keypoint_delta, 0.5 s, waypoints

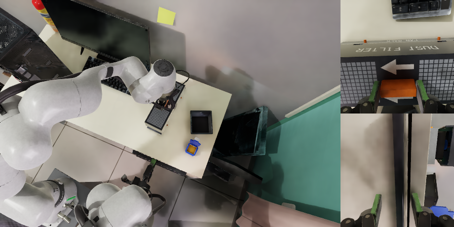R -82 1186 85, 38 20 90, 7 -98 19, 43. L -19 1007 360, 0 100 0, 45 0 89, 50. Camera 1147, 1 96 29, 100 -1 0

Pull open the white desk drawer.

R502494498498504499499495501 L500500500482500465518500536
